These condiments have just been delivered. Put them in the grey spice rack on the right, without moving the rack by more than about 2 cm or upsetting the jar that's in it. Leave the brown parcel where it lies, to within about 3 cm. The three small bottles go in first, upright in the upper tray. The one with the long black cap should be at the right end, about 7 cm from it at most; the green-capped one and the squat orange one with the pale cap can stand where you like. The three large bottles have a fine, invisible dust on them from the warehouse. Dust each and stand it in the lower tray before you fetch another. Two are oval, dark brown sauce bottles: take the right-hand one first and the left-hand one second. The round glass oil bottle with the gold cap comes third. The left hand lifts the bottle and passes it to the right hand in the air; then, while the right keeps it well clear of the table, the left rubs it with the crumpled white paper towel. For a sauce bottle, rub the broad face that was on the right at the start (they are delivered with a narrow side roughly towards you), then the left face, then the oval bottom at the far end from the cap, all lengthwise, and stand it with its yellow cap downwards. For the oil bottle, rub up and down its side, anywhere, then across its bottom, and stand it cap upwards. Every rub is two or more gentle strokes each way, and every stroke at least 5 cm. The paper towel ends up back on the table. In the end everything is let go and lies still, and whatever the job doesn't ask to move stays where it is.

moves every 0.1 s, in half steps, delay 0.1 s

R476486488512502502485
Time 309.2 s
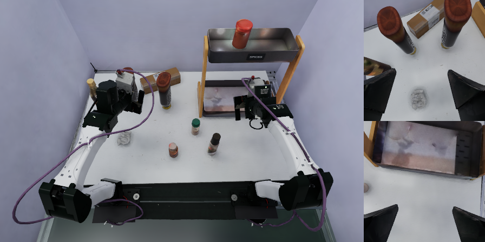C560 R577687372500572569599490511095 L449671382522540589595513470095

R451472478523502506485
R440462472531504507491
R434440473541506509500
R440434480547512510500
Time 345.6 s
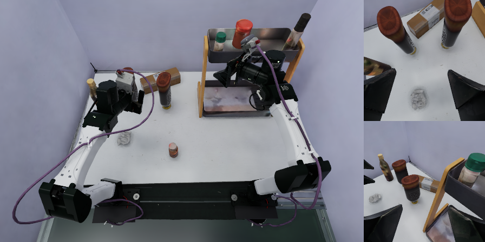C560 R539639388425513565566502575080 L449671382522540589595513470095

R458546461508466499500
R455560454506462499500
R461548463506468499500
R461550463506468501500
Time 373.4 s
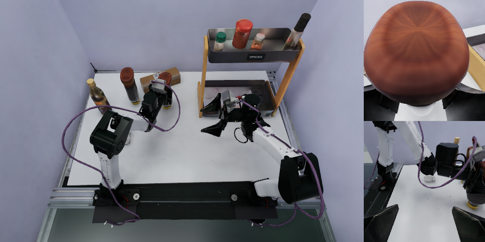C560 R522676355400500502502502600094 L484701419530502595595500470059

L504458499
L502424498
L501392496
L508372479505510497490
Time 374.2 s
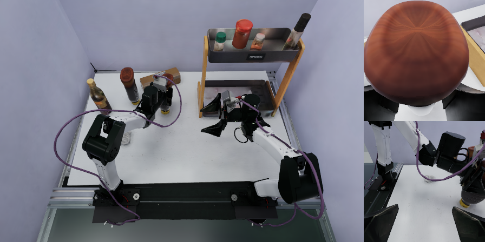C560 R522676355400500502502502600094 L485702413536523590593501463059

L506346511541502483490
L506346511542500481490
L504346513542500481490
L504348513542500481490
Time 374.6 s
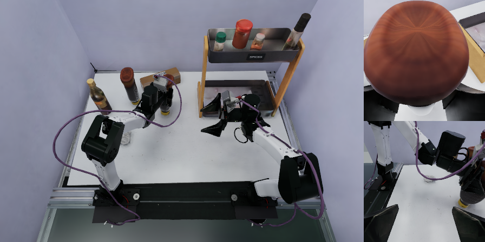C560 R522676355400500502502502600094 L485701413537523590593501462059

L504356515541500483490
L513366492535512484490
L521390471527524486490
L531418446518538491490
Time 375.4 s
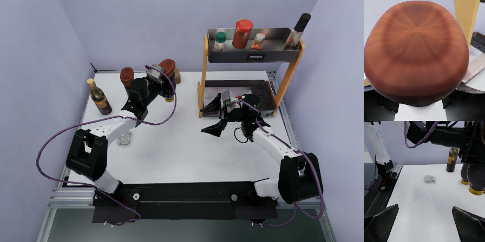C560 R522676355400500502502502600094 L491666403560497580580500440059

L546536404489558508490
L534548429489544508490
L534546429489544508490
L535542425491546507490
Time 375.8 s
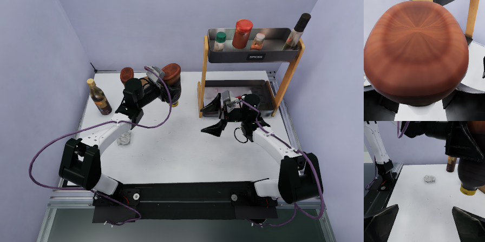C560 R522676355400500502502502600094 L496663392576498565565500424059

L526546439489536506490
L528542430491540507490
L529540424491544507490
L524546439489536506490
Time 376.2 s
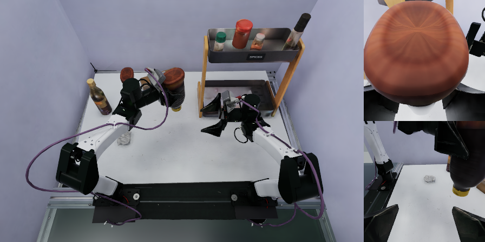C560 R522676355400500502502502600094 L500660382588497548548502412059

L528544430489542508490
L531544424489544508490
L527548437487536508490
L527542436487538508490
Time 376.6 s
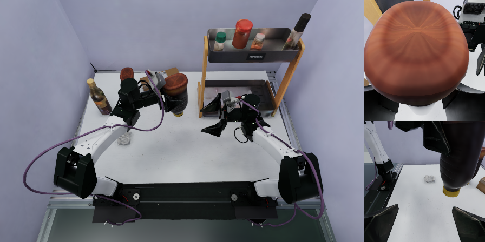C560 R522676355400500502502502600094 L503658372595498531531502405059

L526538439489536508490
L528538440489538508490
L526538452489530506490
L523532457489526506490
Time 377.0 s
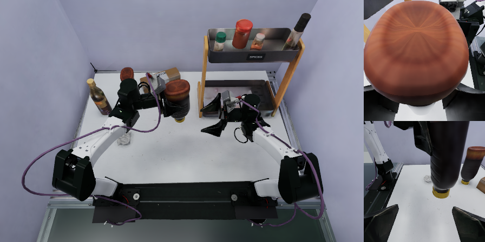C560 R522676355400500502502502600094 L505658364599499517517502401059

L520528465489522506490
L520528467489522506490
L519530471489520506490
L518534475489518506490
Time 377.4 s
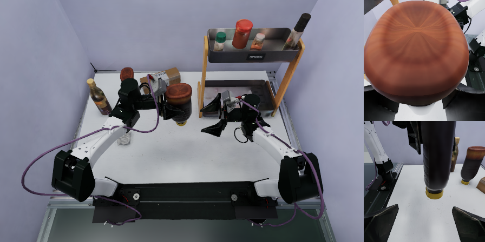C560 R522676355400500502502502600094 L506656360600498508508503400059

L516536476489516506490
L516536476487516508490
L516534478487516508490
L515536484487512508490
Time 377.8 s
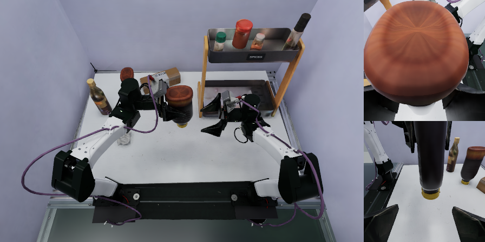C560 R522676355400500502502502600094 L506655357600498502502503400059

L514538490487508508490
L513542494487506508490
L512544498485504508490
L512544498485504508490
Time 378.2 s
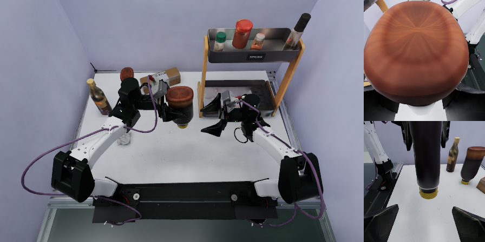C560 R522676355400500502502502600094 L507654355600498500500504400059

L512544500485504508490
L512544500485504508490
L510542504487502508490
L507538507489500506490
L503532509491500505490
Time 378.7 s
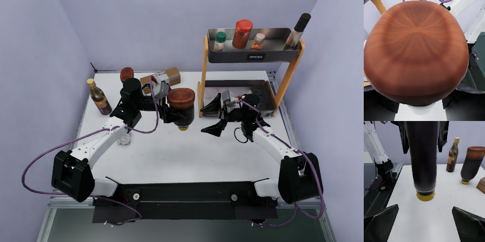C560 R522676355400500502502502600094 L508656354600499498498501400059

L501522506493498503490
L500512502
L498506500
L498506500
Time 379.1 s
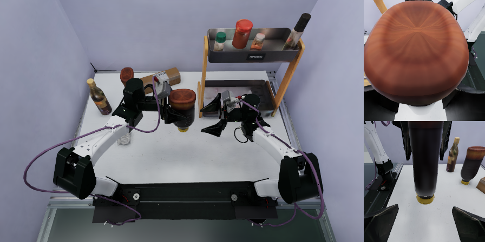C560 R522676355400500502502502600094 L508659355600501498498498400059

L498504500
hold
hold
L500494502
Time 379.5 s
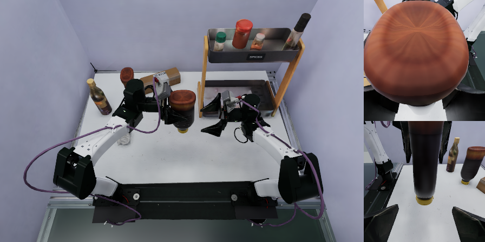C560 R522676355400500502502502600094 L508661355600502498498497400059

L500494500
L498494500
L498494500
L500494500
R472500499 L500494500
R443502501 L500494500
R443502501 L500494500
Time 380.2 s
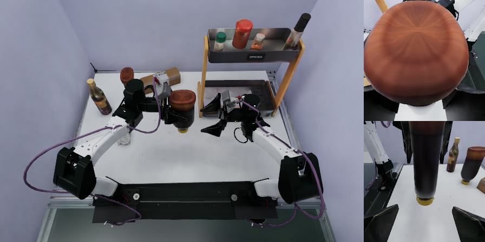C560 R520676354400500501501501600094 L508661355600502498499497400059

R442504507 L500494500
R451504514 L500494500
R449500514498504500500 L500494500
R450498508 L500494500
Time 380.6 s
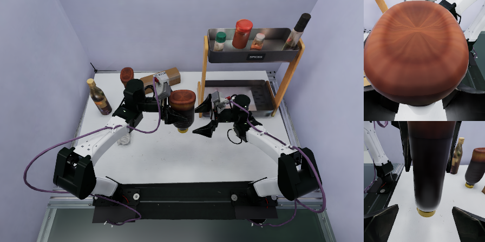C560 R511677354400501500500502600094 L508661355600502498499497400059

R458498509 L500494500
R474502508 L500494500
R477504506 L500496500
R479502507 L500496500
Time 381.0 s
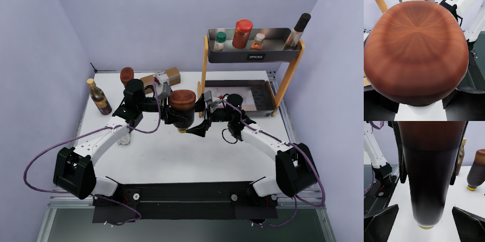C560 R507677355400502500500503600094 L508661355600502498499497400059

R475500504 L500496500
R475498504 L500496500
R475498504 L500496500
R477498504
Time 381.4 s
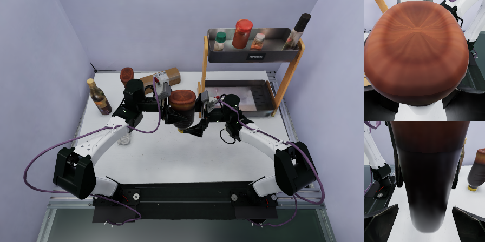C560 R504677355400502501501503600094 L508660355600502498499497400059

R483498505
R489498504
R493498505
R493496503
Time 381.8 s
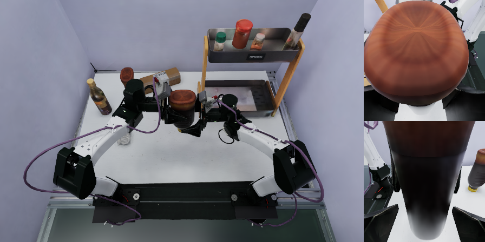C560 R502677355400502501501503600094 L508660355600501499499497400059

R493498503
R494498501
R496498501
hold
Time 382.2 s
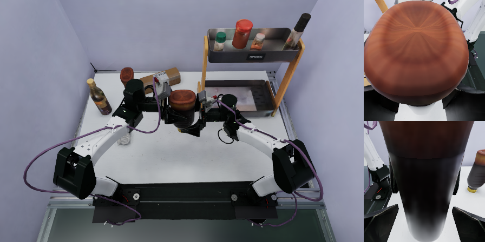C560 R502677355400502501501503600094 L508660355600501498499498400059

hold
hold
hold
hold
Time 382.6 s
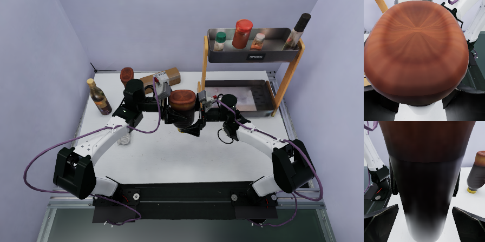C560 R502676355400501501501503600094 L508660355600501499499498400059

R500502500500500500460
R500502500500500500460
R500502500500500500460
R500502498500500500460
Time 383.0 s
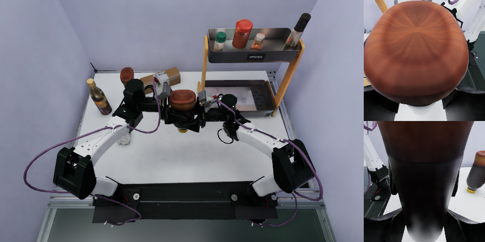C560 R502676356400501501501502600055 L508660355600501498498497400059

R500502498500500500460
R500502498500500500460
R500502498500500500460
L498498500502500500538
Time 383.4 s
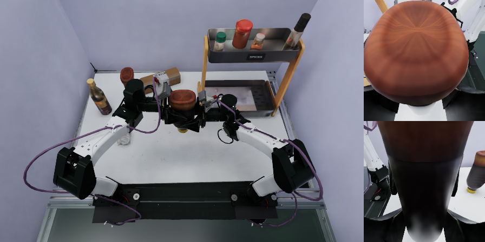C560 R502676356400501501501502600054 L508660355600501498498497400059

L498498500502500500538
L498498500500500500535
R500488498506500503490 L500528500489500506500
R500470498513498508490 L479562507478500511500
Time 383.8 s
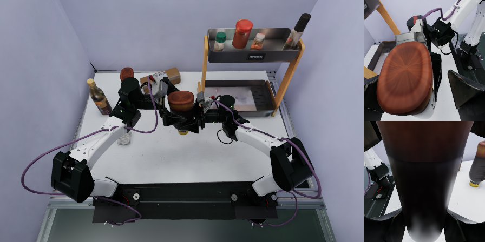C560 R501681356400504502503508600054 L508651354600496498499509400095

R502468500513500508490 L454566507476502512500
R500470498509502508490 L428564504476502512500
R501472496505504509490 L409558501478502511500
R503476496501506508490 L418546491480504509500
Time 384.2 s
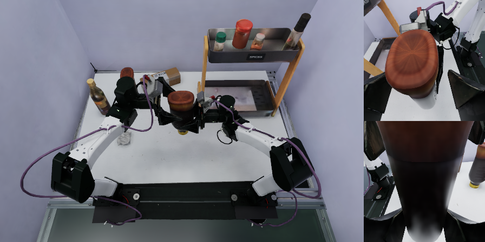C560 R501680356400503503503508600054 L500654357600498500501507400095

R497480491494508509490 L428554484474498512500
R491480490490512511490 L433566487467490517500
R486478488486516512490 L434586493456478523500
R484478487484518514490 L434596497451470528500
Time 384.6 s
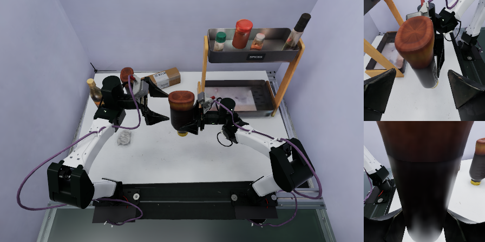C560 R500682354400502507507517598054 L489656357600502506505504400095

R481474491481520515490 L438600498448466532500
R481472495481522517490 L439600500447462536500
R478470496479524519490 L435600499449460538500
R478470498479526519490 L433600499451460541500
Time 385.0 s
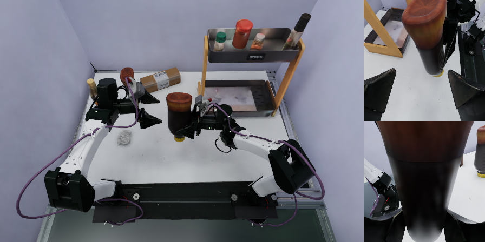C560 R497684351401502514514532594054 L481666359596517520522490403095

R476468498480528521490 L430600496450462542500
R476464500482528523490 L428598496452464543500
R475460502482530523490 L426598494450464542500
R475456504482530525490 L426604494448464542500
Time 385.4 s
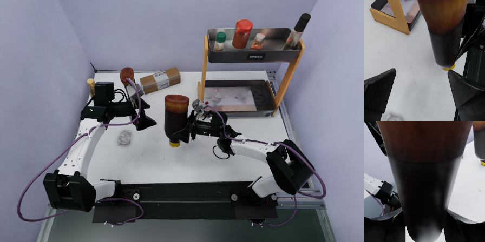C560 R493687348403503524523549584054 L472674361587536534542483411095

R473456506483530528490 L424608494446464542500
R472456508483530528490 L424606492446464542500
R470458507483530530490 L420602491448464542500
R470462511481530529490 L421596489450464542500
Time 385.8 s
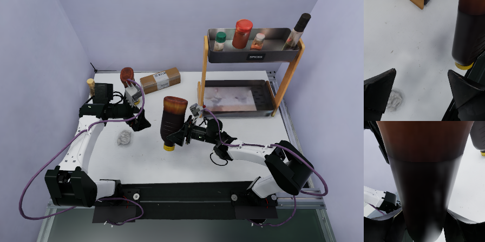C560 R488688346406503534529562573054 L462685363572557540560479422095

R470468511481530529490 L419594487450464542500
R469476513479532527490 L417594484448462542500
R470478511479532527490 L418592482448462542500
R470474511479532529490 L416592480449460540500
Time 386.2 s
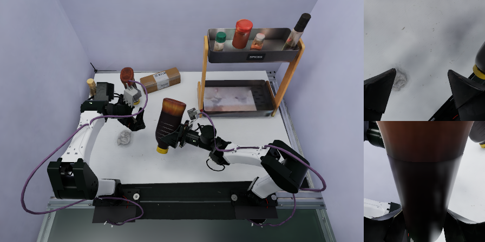C560 R483689344410504543532572561054 L454693365556572541573482434095

R469470513479532531490 L417590476449460540500
R471466515480532533490 L415588474449460540500
R471462515483530532490 L419582472451462539500
R473454518487528532490 L428574472454466535500
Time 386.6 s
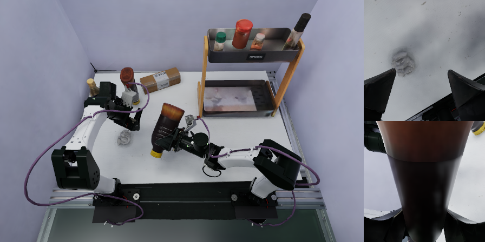C560 R478695341416509553536583542054 L442705367532588535587488452095

R475444518491526533490 L438566470458470532500
R480434523499520530490 L455548466466476523500
R480428523503518531490 L461542465468480519500
R480424523505516529490 L467538464471482515500
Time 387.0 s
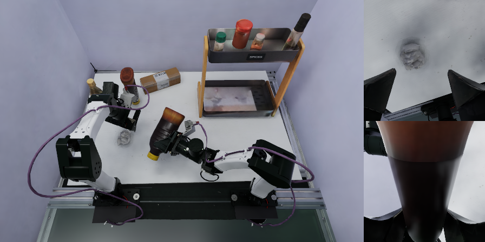C560 R477698341420513559537588531054 L436711367518594530592494462095

R476426520507514530490 L469540465469484515500
R475428516508512528490 L471542465469484513500
R475430516508512526490 L473538465471486514500
R477430516508512526490 L473536465472486512500
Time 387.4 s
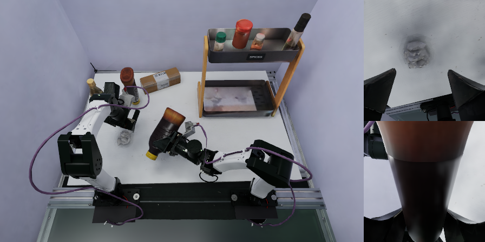C560 R476698341422513561535590527054 L434713367512595527594497467095

R477428518508512526490 L475534466474486512500
R479430519508510526490 L477534466474488510500
R481432519510508524490 L480528464476490508500
R483432517511508522490 L484524465477492506500
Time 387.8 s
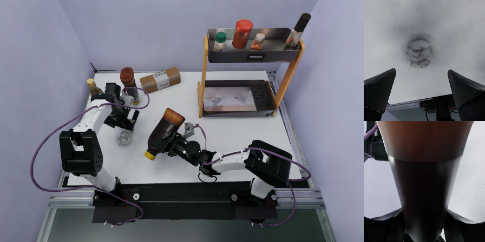C560 R475698341424513563534591523054 L432716367507597524596500470095

R483432517513506520490 L487520465479494505500
R483430515513506520490 L487520465479494505500
R481430515513506520490 L489520466479494503500
R484434514513504518490 L489520466479494503500
